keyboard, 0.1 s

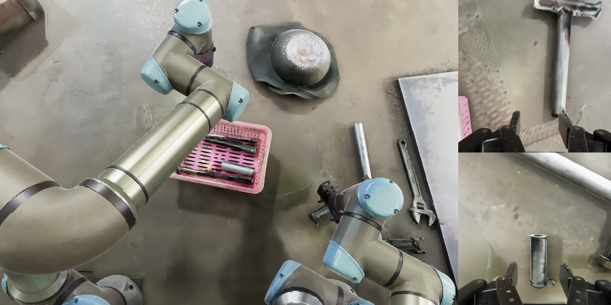R 278 901 64, 0 100 0, 49 0 -87, 54. L -75 874 446, -1 100 7, 31 -7 95, 50. Camera 973, 0 97 24, 100 0 0

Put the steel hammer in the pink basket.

R> x1 L> a21 f7 w19 k1 e1 x1
